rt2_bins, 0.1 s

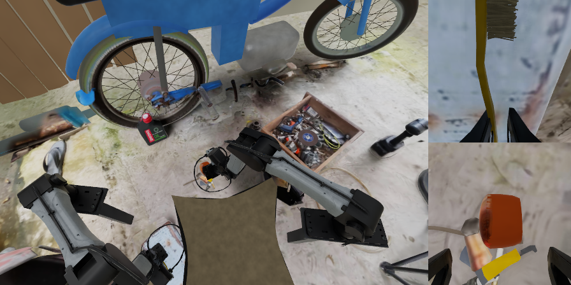R 280 11 94, 30 49 -82, 63 -75 -21, 83. L -139 196 80, 8 10 -99, -74 67 1, 16. Camera -100 -76 1030, 49 8 -87, 11 -99 -3

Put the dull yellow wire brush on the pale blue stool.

0 128 128 128 128 128 128 41 128 128 128 127 128 128 227
